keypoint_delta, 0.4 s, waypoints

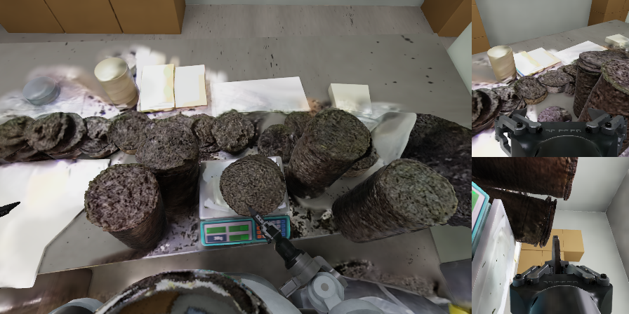R 45 770 228, -66 -3 75, -2 -100 -5, 11. L -611 651 243, 40 58 71, 87 0 -50, 102. Camera 1097, 0 88 47, 100 0 0

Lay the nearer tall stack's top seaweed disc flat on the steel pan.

R493601507498499498498508499
